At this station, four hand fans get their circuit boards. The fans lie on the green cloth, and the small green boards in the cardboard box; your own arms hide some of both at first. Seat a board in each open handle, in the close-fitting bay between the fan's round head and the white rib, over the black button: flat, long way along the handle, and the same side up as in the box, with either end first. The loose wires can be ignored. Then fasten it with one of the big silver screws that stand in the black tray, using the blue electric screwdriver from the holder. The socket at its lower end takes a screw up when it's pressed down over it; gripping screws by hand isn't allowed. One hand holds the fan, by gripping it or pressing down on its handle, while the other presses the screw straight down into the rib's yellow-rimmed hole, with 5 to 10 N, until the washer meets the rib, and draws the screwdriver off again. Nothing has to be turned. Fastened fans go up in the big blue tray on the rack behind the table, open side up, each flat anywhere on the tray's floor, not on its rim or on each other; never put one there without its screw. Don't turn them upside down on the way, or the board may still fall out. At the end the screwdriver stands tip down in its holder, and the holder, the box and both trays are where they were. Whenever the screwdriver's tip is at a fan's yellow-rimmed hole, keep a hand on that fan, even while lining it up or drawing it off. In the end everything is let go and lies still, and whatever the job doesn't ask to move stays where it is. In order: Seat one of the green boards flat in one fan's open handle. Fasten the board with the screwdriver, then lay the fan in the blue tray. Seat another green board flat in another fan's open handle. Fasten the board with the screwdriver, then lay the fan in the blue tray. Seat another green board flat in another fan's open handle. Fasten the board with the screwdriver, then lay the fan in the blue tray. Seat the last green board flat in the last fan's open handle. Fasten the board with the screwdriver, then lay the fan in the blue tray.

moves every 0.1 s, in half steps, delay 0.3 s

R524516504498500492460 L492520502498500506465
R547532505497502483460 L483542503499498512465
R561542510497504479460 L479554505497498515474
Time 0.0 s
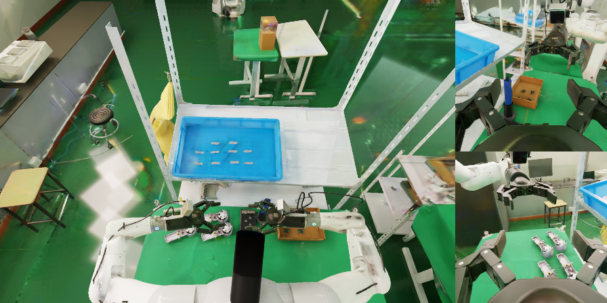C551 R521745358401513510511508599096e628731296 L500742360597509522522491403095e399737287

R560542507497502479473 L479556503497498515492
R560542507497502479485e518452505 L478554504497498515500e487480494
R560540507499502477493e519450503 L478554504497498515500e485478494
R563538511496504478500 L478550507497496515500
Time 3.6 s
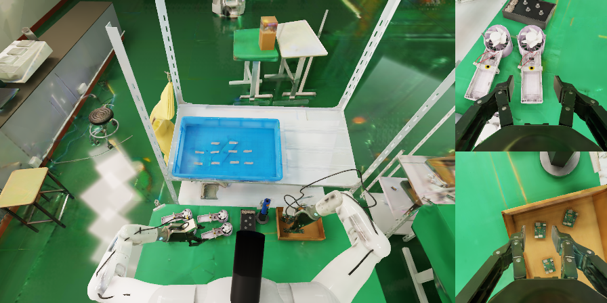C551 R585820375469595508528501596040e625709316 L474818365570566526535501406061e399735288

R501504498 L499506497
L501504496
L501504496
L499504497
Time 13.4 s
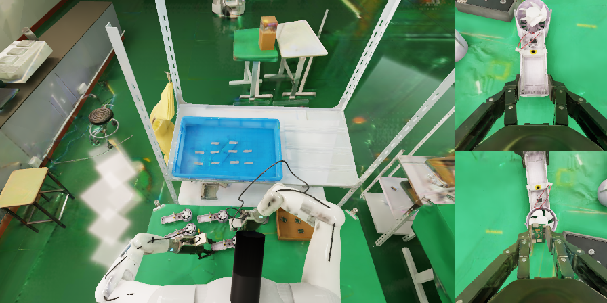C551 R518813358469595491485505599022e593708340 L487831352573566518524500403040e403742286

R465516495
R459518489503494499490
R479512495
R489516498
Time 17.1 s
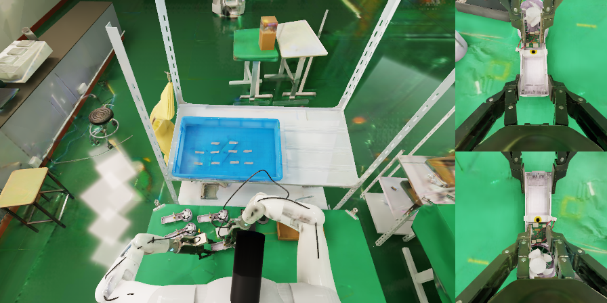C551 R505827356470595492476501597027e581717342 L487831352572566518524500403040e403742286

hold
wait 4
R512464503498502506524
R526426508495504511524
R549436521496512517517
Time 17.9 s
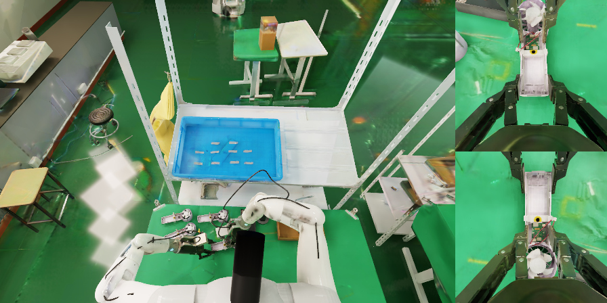C551 R505827356470595492476501597031e582716342 L487831352572566518524500403040e403742286

R560466522498516521505
R573486518498520521500
R568484522499522523500
R566484520500522522500
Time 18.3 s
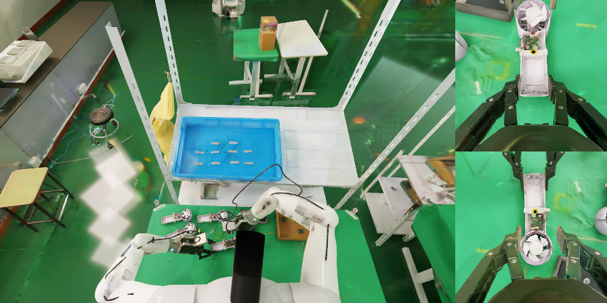C551 R511817358461592491480501598054e593713339 L487831352572566518524500403040e403742286

R568486522500524522500
R566484520503522521500
R569486523501524520500
R569484523503524521500
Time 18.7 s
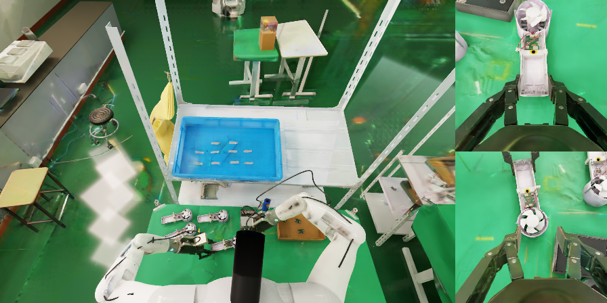C551 R524814362446584497494499600055e613716326 L487831352572566518524500403040e403742286

R569484523504526519500
R570486521504526519500
R569484523505526521500
R569484523505526521500
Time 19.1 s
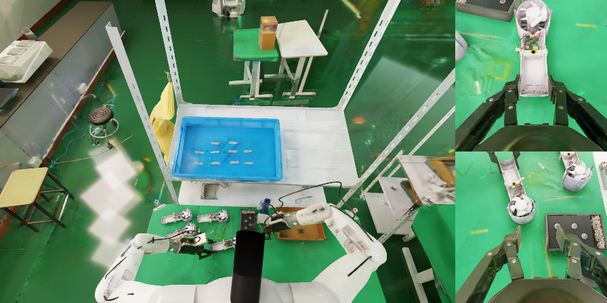C551 R537811366435575508509497600055e626719311 L487831352572566518524500403040e403742286

R569484523505526521500
R565488529506528523500
R560492533505528525500
R533496522502518516500
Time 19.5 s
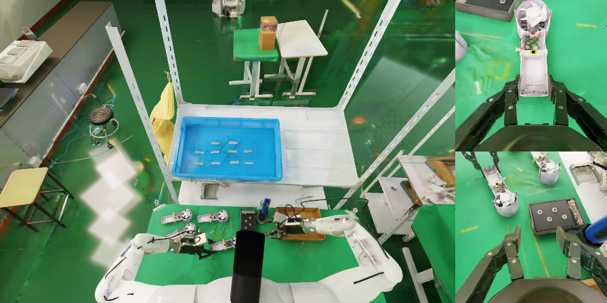C551 R551808371427565523527495596055e632720297 L487831352572566518524500403040e403742286

R515500527503516517500
R511500537507516519500
R516508533503518517500
R504504529504514515500
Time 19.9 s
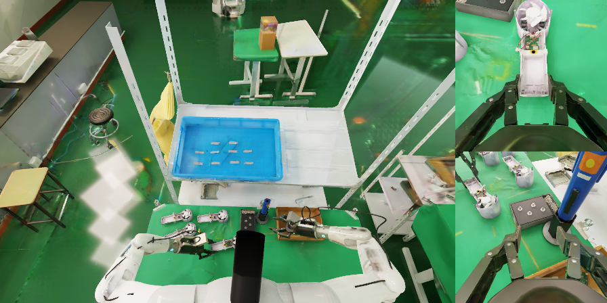C551 R561807377424553538542496591055e633724291 L487831352572566518524500403040e403742286

R500506524504510512500
R495506521500508510500
R495502518502506508500
R497500515503504507500
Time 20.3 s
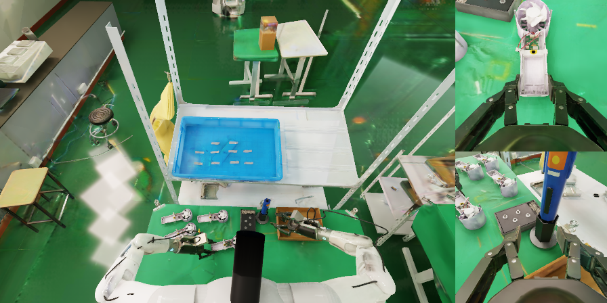C551 R564808383424545547551498586055e630731291 L487831352572566518524500403040e403742286

R497502515503504507500
R498500518503506507500
R496498517503506507500
R497500508
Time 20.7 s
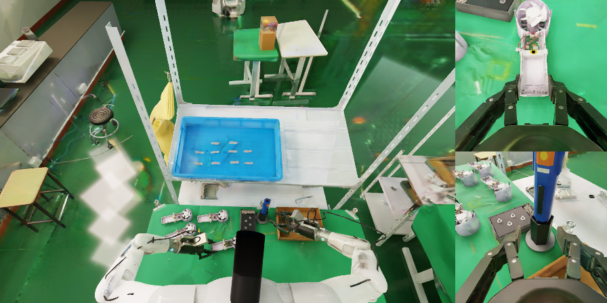C551 R564809386424540551555500583055e626736293 L487831352572566518524500403040e403742286

R496500502
R497498501
hold
hold
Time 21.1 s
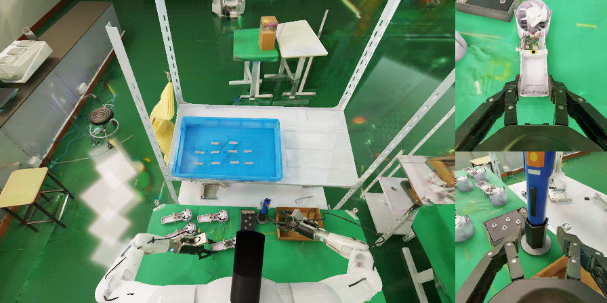C551 R564810389424537554558501581055e624739294 L487831352572567518524500403040e403742286

R497498501
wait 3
R481500511
R467500521
R464502521
R482504512
R486500510
R485502512
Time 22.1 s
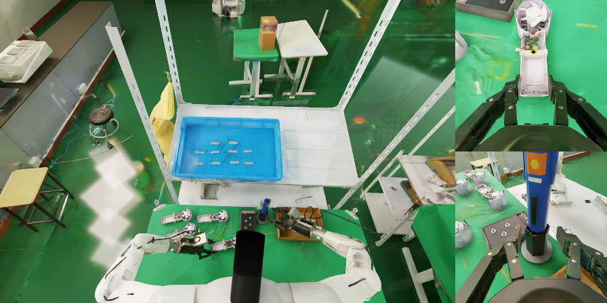C551 R560809392424536554559501581055e623739294 L487831352572567518524500403040e403742286

R481500511
R484500509
R487500508
R487502508
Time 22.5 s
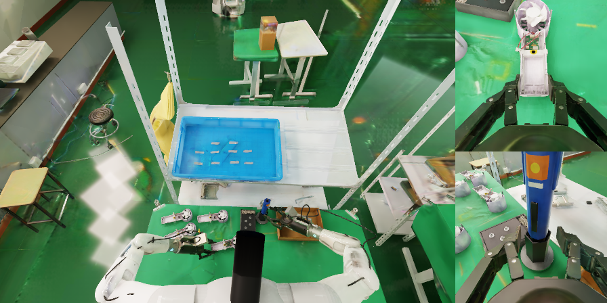C551 R557810394424536554559501581055e622740295 L487831352572567518524500403040e403742286

R484500509
R488500507
R493500503
hold
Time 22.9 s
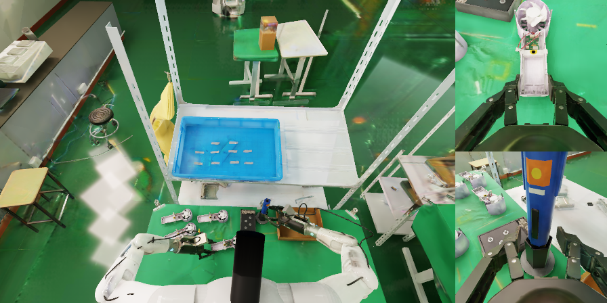C551 R554810395424536554559501581055e622740296 L487831352572567518524500403040e403742286

hold
hold
R499502502498500499460
R500500500498500499460
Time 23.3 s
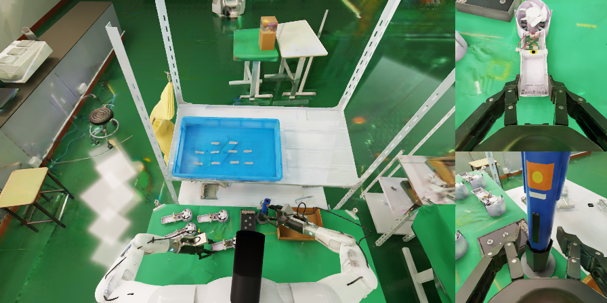C551 R553810396424536554558501581055e622741296 L487831352572567518524500403040e403742286

R502498501501500498460
R503500499500500500466
R500500500500500500466
R499500502500500500466
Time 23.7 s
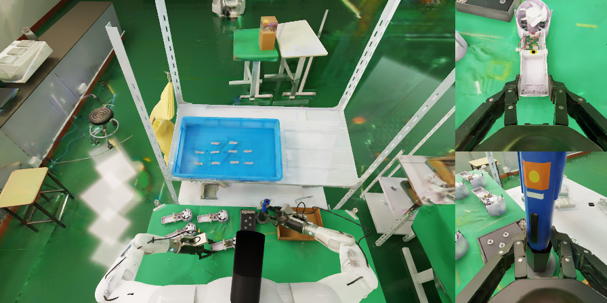C551 R553810396424537554558501581035e622740296 L487831352572567518524500403040e403742286

hold
hold
hold
hold
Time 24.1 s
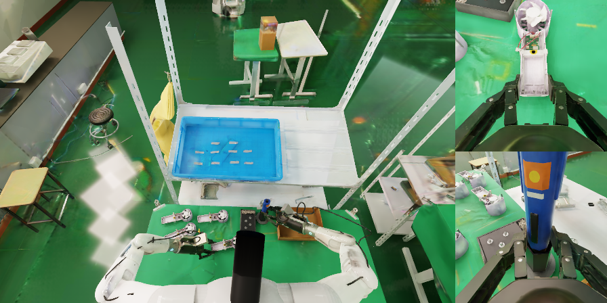C551 R553810396424537554558501581035e622740296 L487831352572567518524500403040e403742286

R502492501
R501484503
R502466504
R503456502
R504440501
R503428499
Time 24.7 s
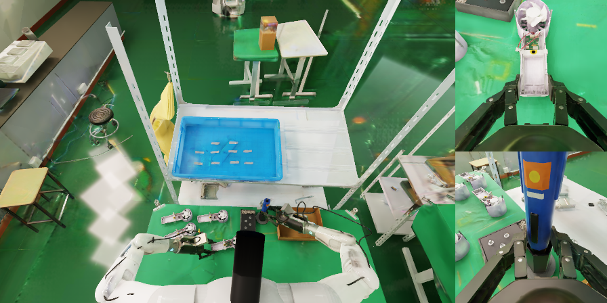C551 R553808396424537554558501581035e623739295 L487831352572567518524500403040e403742286

R504420501
R506420502
R488430492501494498490
R470438480501490498490
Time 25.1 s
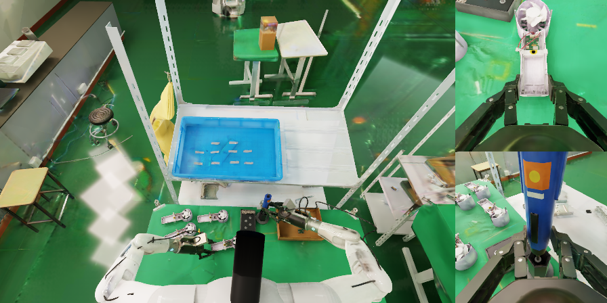C551 R553795396424537554558502581035e629731292 L487831352572567518524500403040e403742286

R452470467503486499490
R447500464503484499490
R439518458500482500490
R434514458500482500490
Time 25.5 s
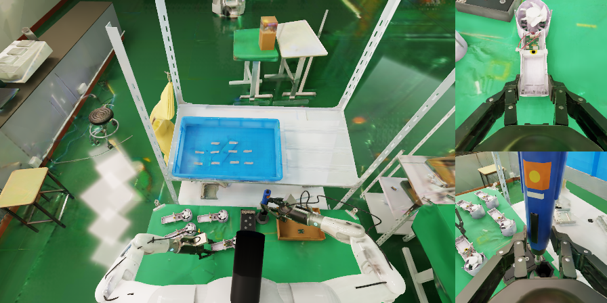C551 R549782394422537550554501584035e633724291 L487831352572567518524500403040e403742286

R438516463500482500490
R440520464500482500490
R466512479502490501490
R477520487502494501490
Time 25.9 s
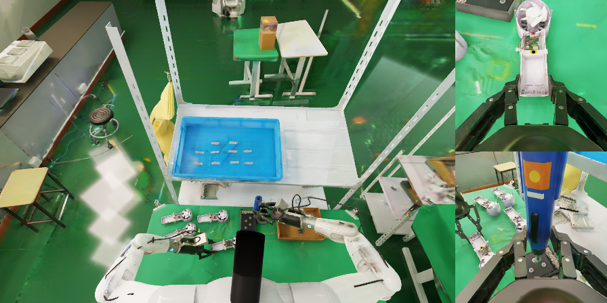C551 R537785386417537541544501590035e632726293 L487831352572567518524500403040e403742286

R481534489500496500490
R475536483500494500490
R486520488
R495518497
